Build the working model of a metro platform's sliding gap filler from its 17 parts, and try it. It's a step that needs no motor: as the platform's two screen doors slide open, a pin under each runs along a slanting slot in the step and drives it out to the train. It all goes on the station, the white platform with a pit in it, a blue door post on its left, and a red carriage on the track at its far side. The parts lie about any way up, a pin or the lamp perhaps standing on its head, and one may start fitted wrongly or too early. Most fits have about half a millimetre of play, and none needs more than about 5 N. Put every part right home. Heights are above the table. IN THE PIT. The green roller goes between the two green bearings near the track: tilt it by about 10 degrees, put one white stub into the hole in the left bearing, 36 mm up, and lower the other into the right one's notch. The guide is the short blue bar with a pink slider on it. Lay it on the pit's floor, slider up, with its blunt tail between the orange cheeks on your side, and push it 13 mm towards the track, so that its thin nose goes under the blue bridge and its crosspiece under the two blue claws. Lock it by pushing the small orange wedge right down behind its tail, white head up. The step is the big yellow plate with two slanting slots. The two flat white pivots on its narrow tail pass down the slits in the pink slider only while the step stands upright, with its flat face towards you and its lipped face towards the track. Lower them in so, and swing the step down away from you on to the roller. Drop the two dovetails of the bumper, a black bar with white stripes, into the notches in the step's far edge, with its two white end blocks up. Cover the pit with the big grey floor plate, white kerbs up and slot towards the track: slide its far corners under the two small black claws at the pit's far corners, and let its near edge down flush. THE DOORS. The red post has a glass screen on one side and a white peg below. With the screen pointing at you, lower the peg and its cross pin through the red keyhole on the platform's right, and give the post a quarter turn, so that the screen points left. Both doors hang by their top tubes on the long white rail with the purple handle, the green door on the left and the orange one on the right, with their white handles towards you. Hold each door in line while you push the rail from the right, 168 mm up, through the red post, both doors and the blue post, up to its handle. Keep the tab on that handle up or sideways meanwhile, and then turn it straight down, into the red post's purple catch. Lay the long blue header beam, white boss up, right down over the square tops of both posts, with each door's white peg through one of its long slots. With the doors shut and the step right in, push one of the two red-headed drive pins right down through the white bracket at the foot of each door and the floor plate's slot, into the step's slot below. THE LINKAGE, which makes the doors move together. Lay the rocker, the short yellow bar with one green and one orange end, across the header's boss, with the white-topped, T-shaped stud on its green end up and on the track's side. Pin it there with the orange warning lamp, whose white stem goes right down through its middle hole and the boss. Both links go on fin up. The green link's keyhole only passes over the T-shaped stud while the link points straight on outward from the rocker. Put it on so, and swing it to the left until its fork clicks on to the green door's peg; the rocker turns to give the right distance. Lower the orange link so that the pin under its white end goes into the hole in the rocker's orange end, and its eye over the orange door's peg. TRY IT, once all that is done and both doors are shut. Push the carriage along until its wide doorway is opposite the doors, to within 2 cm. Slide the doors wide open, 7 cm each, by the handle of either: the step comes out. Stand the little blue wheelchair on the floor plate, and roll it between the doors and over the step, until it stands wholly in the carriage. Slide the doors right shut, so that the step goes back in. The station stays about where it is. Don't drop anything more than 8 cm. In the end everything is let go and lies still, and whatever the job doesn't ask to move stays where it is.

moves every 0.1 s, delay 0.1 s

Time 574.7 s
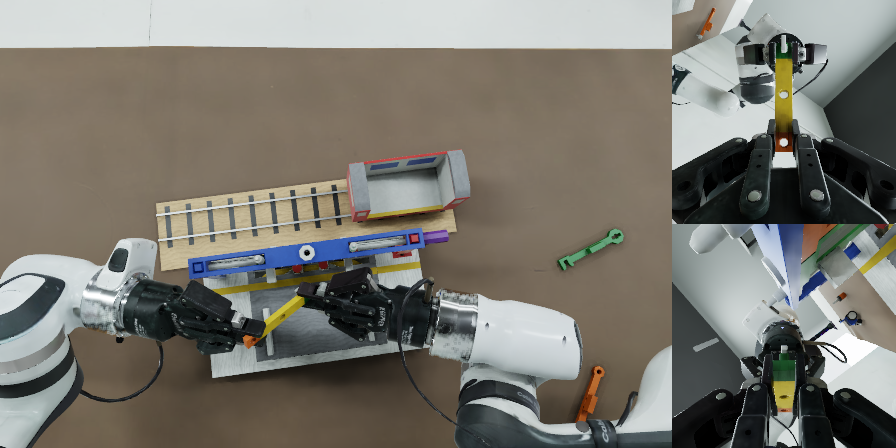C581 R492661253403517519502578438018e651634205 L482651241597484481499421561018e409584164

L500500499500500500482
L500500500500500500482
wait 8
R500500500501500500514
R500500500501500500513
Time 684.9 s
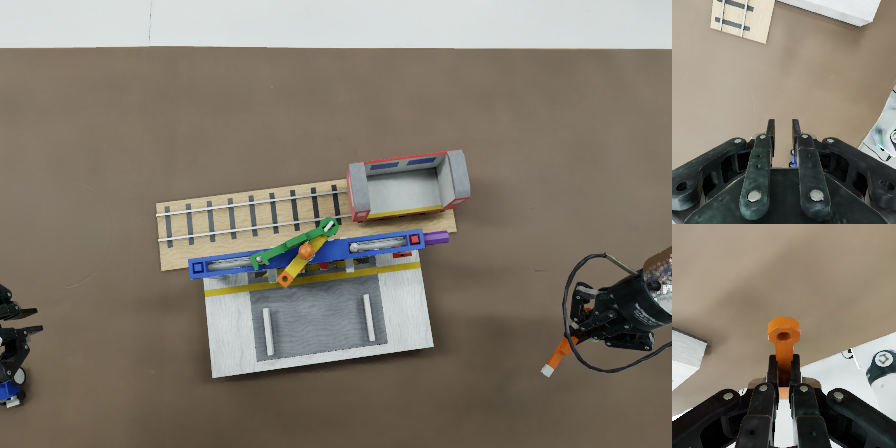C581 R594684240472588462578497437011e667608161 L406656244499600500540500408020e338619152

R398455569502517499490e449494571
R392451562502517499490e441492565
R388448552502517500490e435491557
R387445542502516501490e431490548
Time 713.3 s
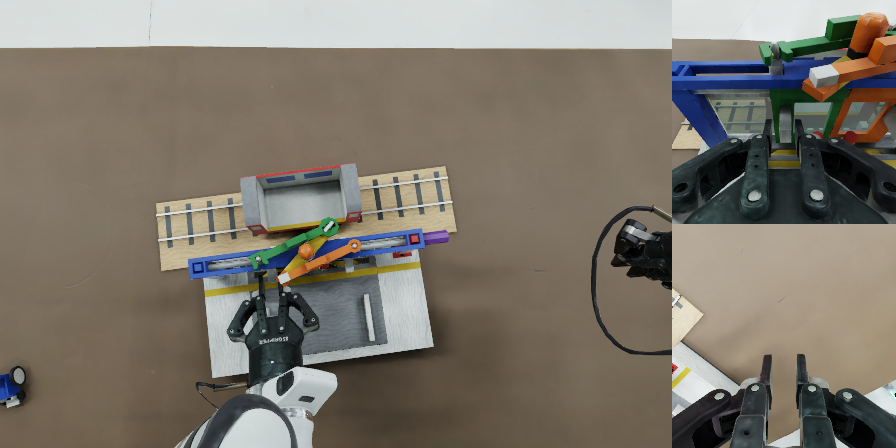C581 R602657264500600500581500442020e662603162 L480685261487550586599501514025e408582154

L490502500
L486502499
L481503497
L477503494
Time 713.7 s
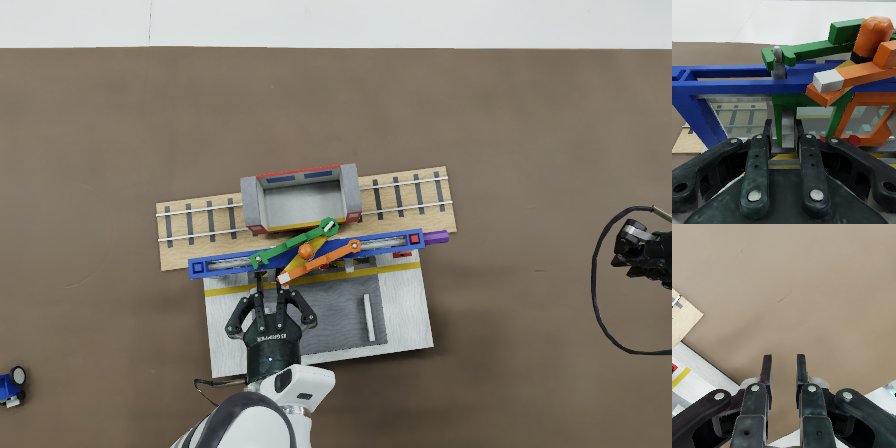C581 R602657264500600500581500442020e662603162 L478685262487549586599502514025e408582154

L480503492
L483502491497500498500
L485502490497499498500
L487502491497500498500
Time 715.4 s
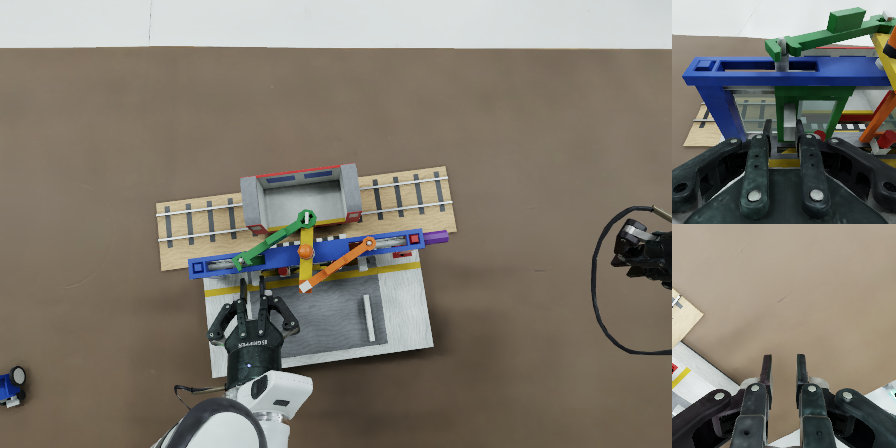C581 R602657264500600500581500442020e662603162 L472686259488551585599500514026e399582154

L503499504
L503499504
L503500503
L502501503
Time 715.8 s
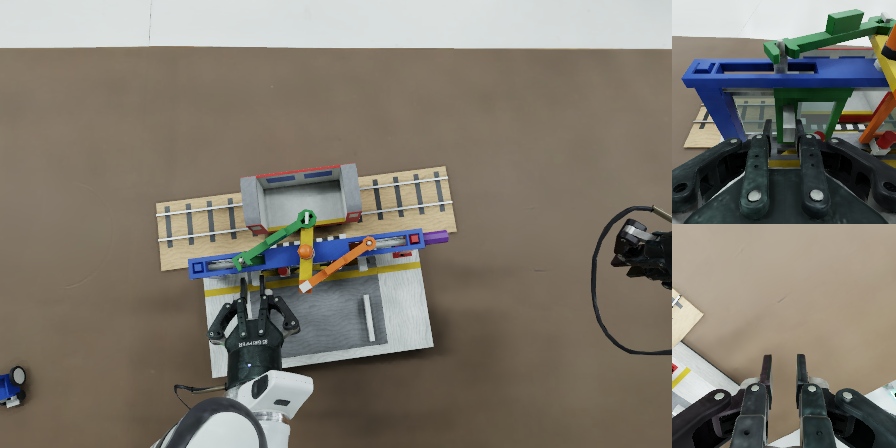C581 R602657264500600500581500442020e662603162 L473685260488550586599500513026e400582154

L502502502
L502502501
L502502500
L502502500
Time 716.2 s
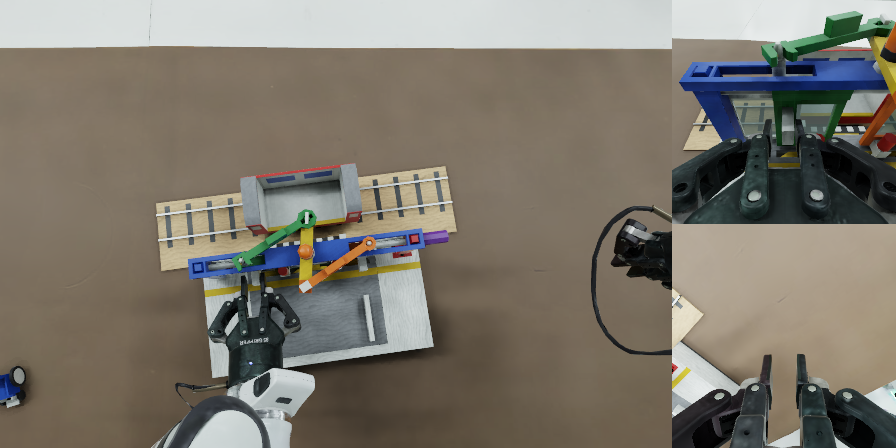C581 R602657264500600500581500442020e662603162 L473685260488550586599501514026e401582154

L501501499
hold
hold
hold
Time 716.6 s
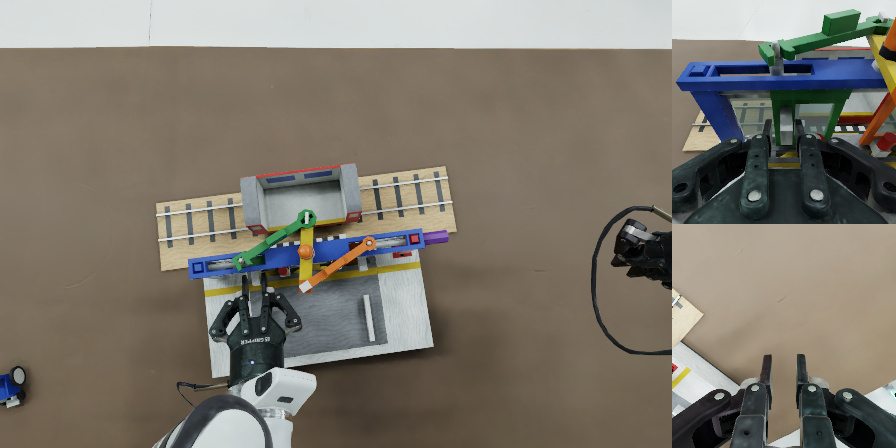C581 R602657264500600500581500442020e662603162 L473686260488550586599501513026e401582154

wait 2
L492500498
L485500497
L478500496
L472500495
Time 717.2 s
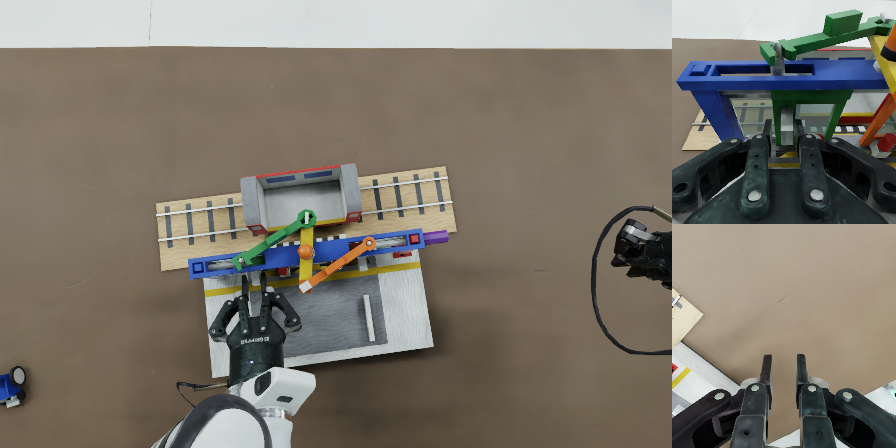C581 R602657264500600500581500442020e662603162 L472686261488550586599501514026e401582154

L470499492
L468499491
L470499491
L473499491
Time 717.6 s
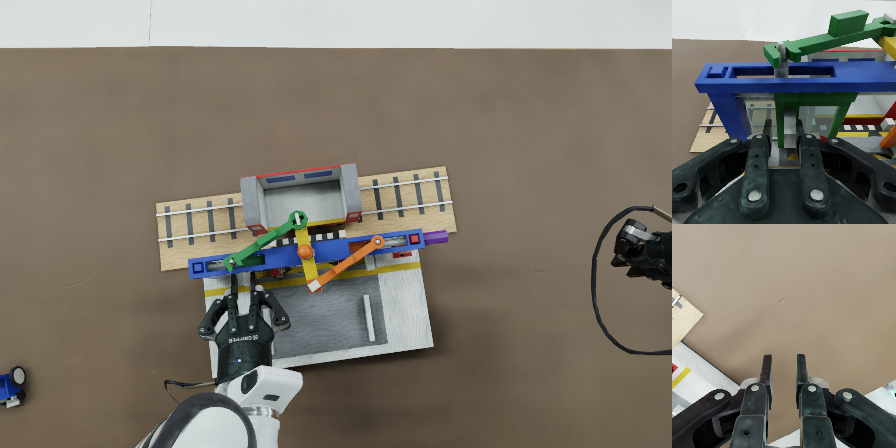C581 R602657264500600500581500442020e662603162 L468686261488550586599501514026e397582154

L477499491
L479499491
L480499492
L480499492
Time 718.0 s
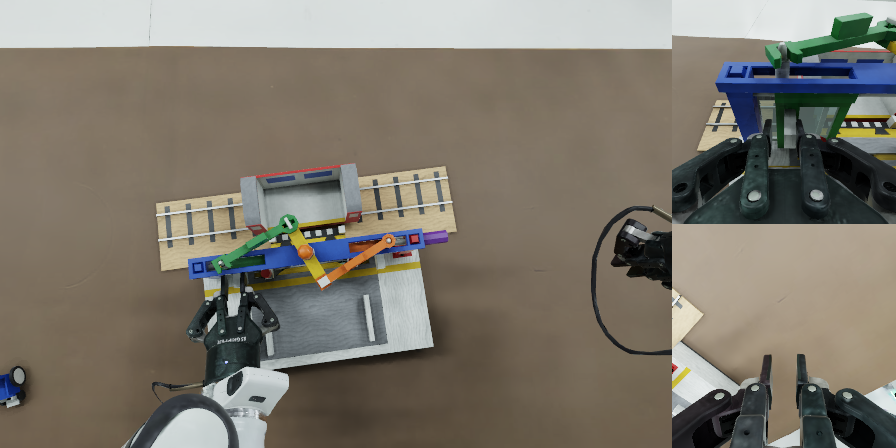C581 R602657264500600500581500442020e662603162 L465686260488550586599499514026e393583153

L482499492
L483500492
L485500492
L486500493
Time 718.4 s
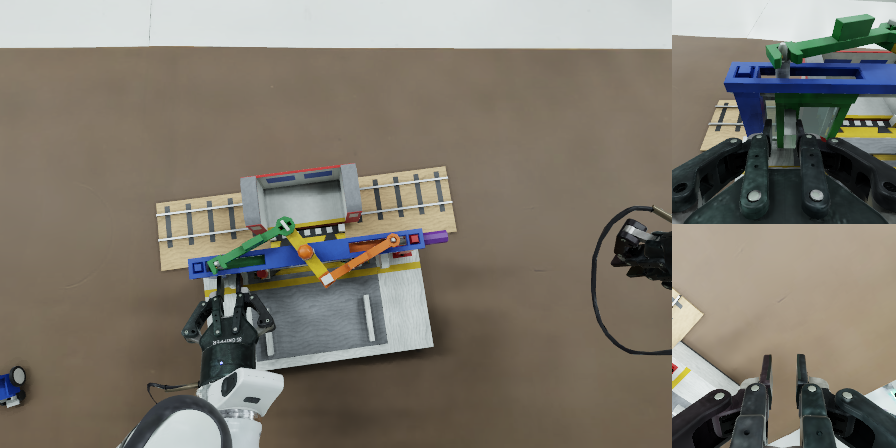C581 R602657264500600500581500442020e662603162 L463686260488550586599499514026e391583153

L487500493
L487500493e476506501
L488500493e477505501
L492499494
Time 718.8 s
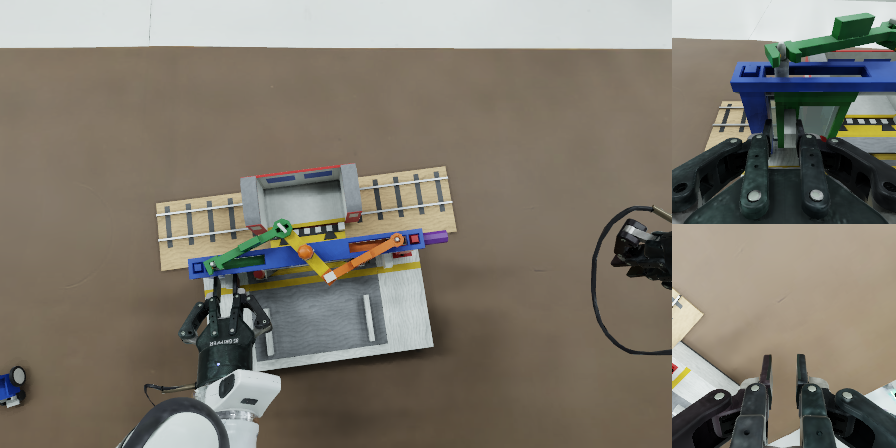C581 R602657264500600500581500442020e662603162 L461686260487549586599501514026e390583153

L497498495
L500498497
hold
hold
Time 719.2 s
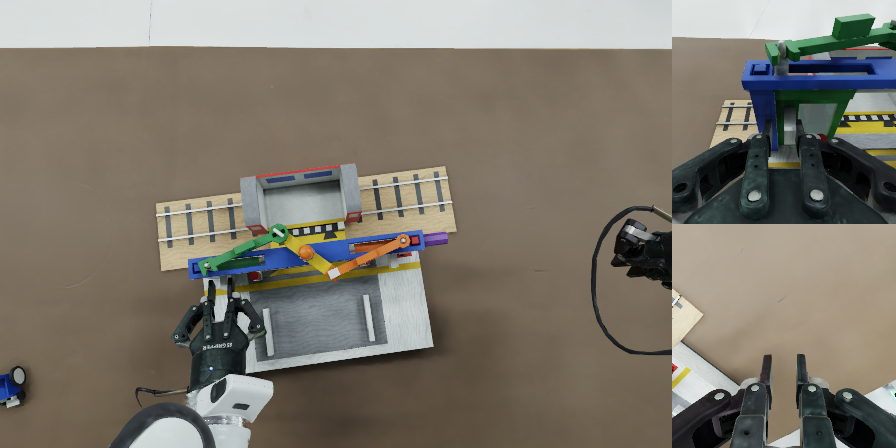C581 R602657264500600500581500442020e662603162 L460686258489550586599500513026e385584153

hold
hold
hold
L498501500
L496501500
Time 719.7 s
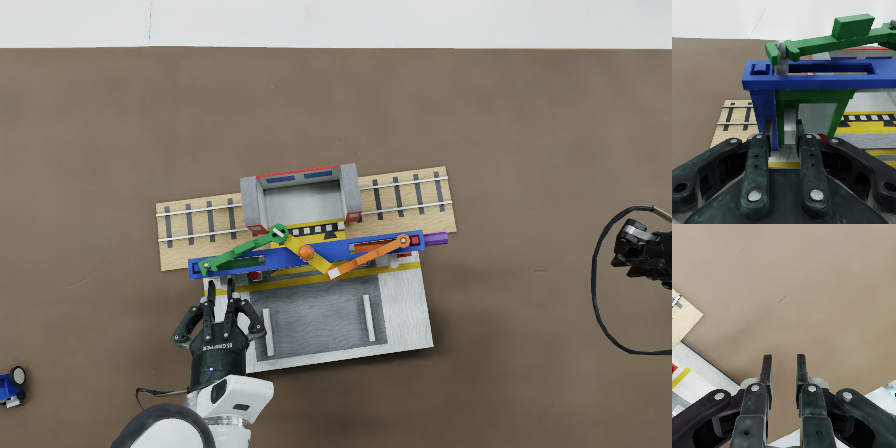C581 R602657264500600500581500442020e662603162 L460686258489550586599501513026e385584153

L496501500
L496501500
L496501500
L496501500
L496501500
L496501500
L496501500
L496501500
L496501500
L496501500
L496501500
L496501500
L496501500
L496501500
L496501500
L500501500
L504501501
L505497494
L507493488
L508486477
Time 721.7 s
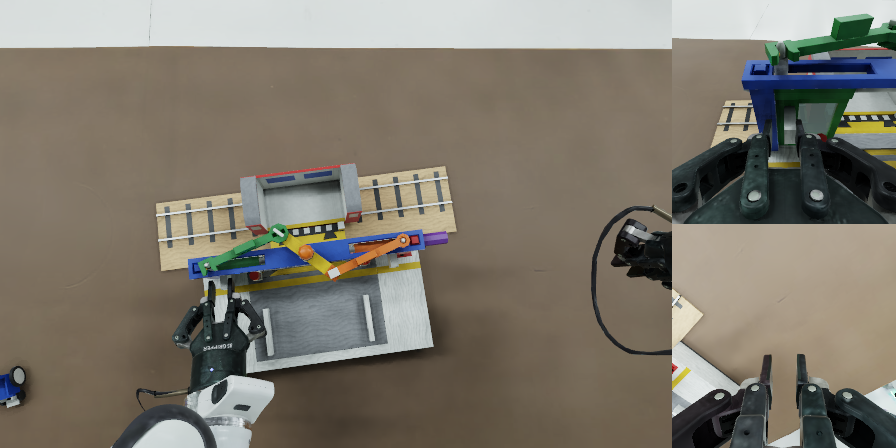C581 R602657264500600500581500442020e662603162 L460685258488549586599501513026e384585153

L510479468
L504476464496500498500
L497475464493501496500
L477484473485501493500e422536484
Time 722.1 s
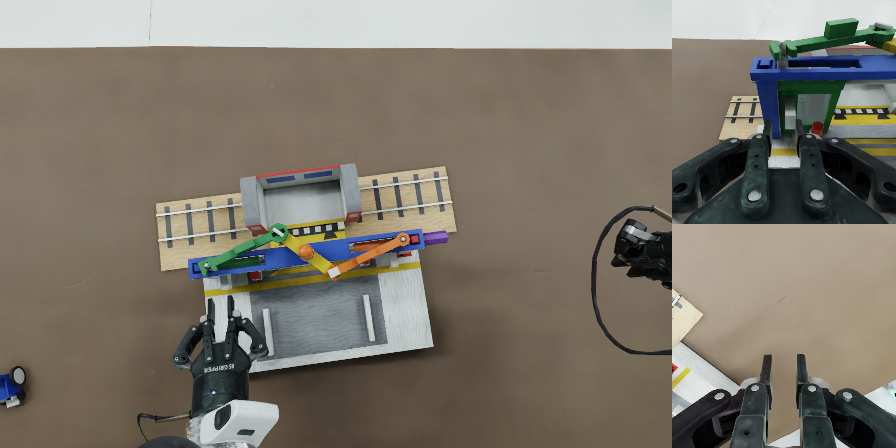C581 R602657264500600500581500442020e662603162 L461682250486550585599502515026e377587151

L459492481478501490500e409550477
L443500486471501488540
L437503487468502485540
L437503487467502483539
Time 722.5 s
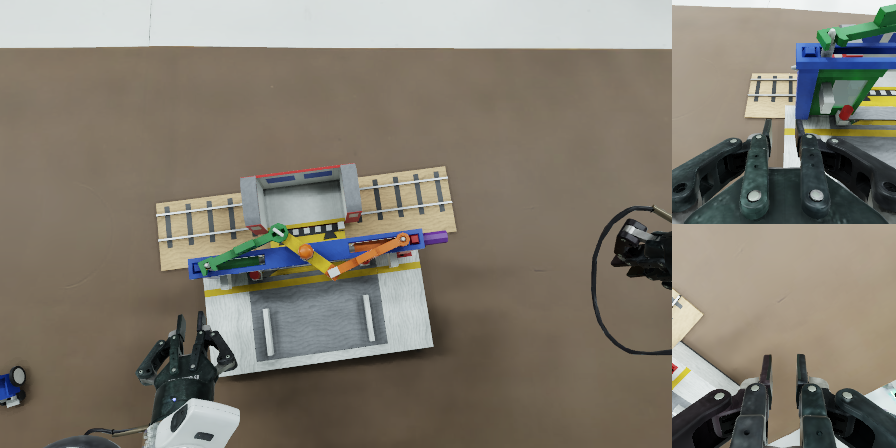C581 R602657264500600500581500442020e662603162 L447682244486568572598503517033e357597146

L440502487468502482526
L441501488469501483513e451565466
L440500491470499485500e466553476
L439498495470498487500
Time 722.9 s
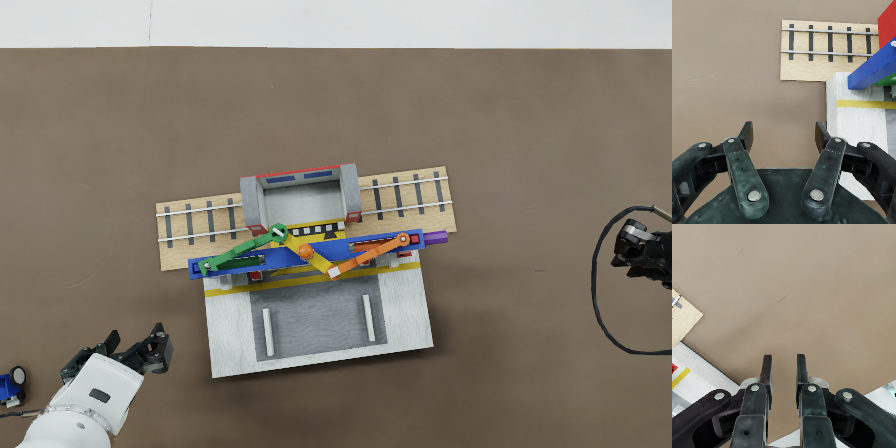C581 R602657264500600500581500442020e662603162 L427687239497590542598495517065e338617134

L438496499470498488500
L436496502470497489500
L433495504469496491500
L431495505469495492500
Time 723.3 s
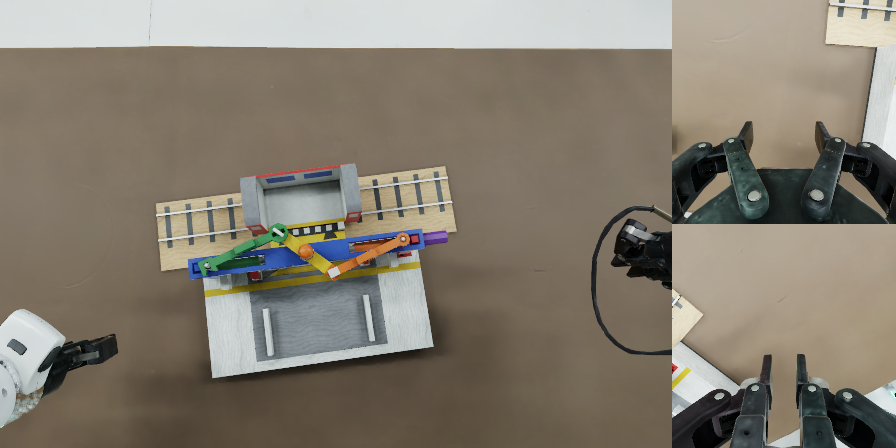C581 R602657264500600500581500442020e662603162 L408690233507599510598491519065e332629131

L430494506469495493500
L430494509468495495500
L429493511468495497500
L428491512468495499500
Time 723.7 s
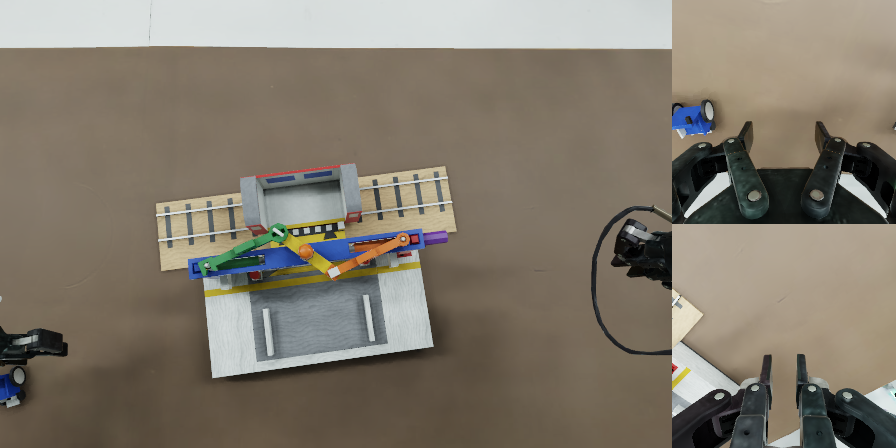C581 R602657264500600500581500442020e662603162 L385695228518594471596488524065e330631137

L427488514468495500500
L430485514470496501500
L433482516473496502500
L449484512481496503500
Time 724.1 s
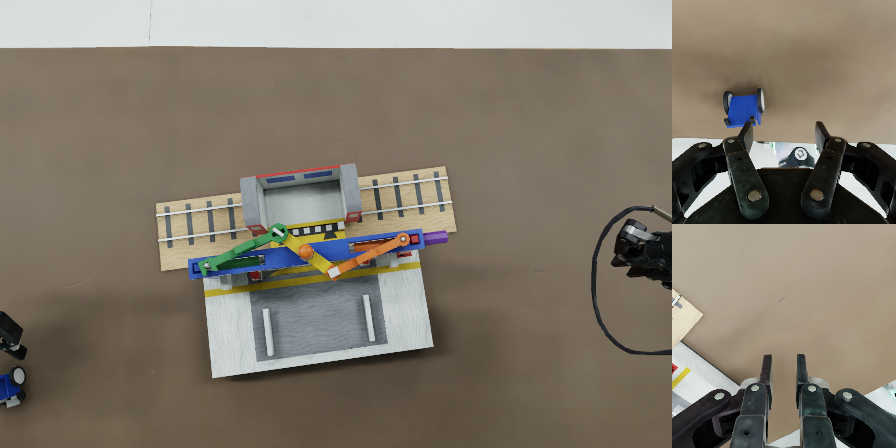C581 R602657264500600500581500442020e662603162 L368699225521580443596493526065e331630149

L462487508487495504500
L479490503494495504500
L488492499499495504500
L492488503502495504500e511474494
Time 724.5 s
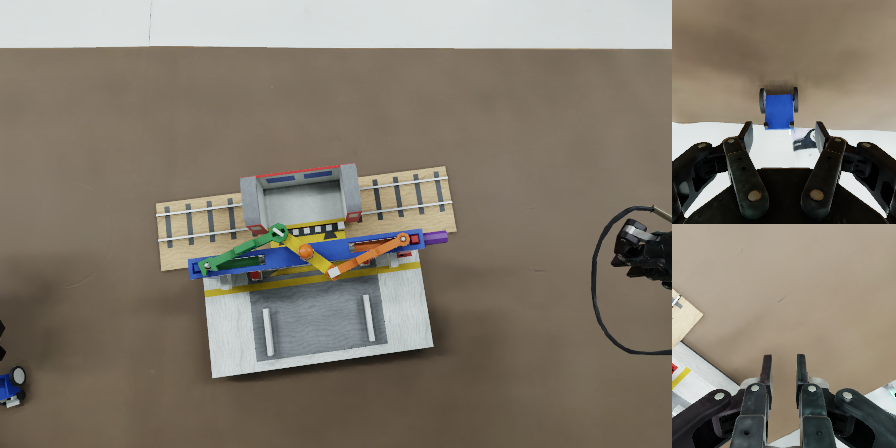C581 R602657264500600500581500442020e662603162 L358702223521568430596497527065e333631159

L494485506504495504500e511473494
L494483508504496505500
L494483509505496505500
L494483509505496505500
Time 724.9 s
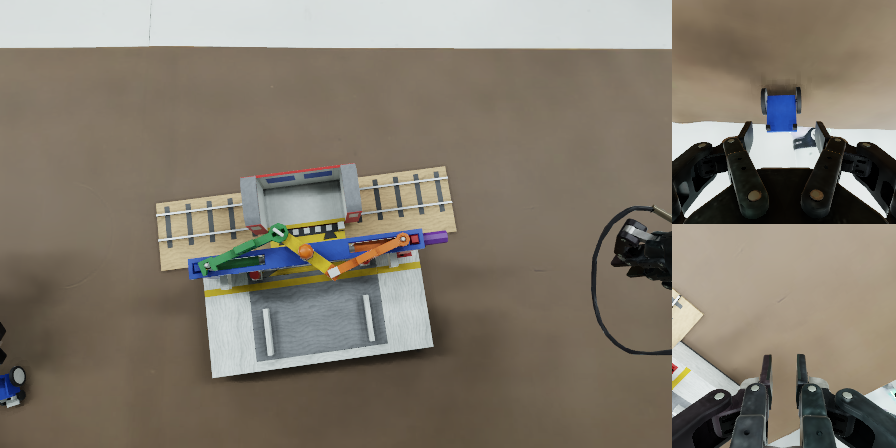C581 R602657264500600500581500442020e662603162 L358703222522566429596497527065e333631159

L494483509505496505500
L493485508504496506500
L492486506503497506500
L493489504502499505500
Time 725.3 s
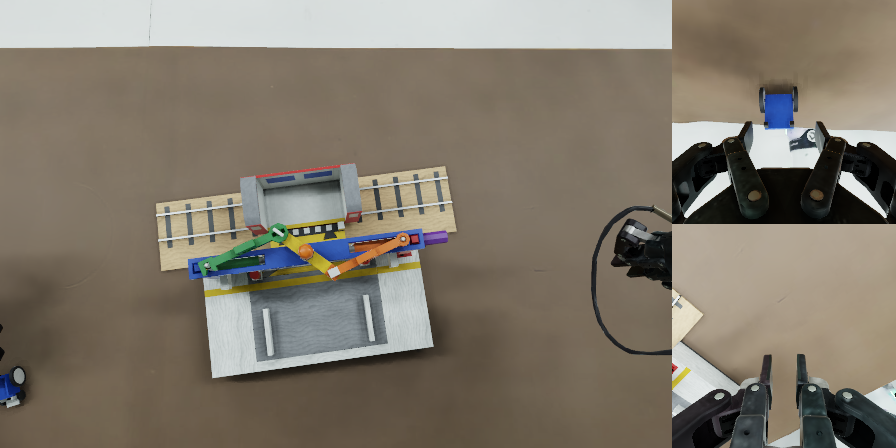C581 R602657264500600500581500442020e662603162 L358701223524569431595496530065e334628158

L495492502501500504500
L498496501
hold
L502502500
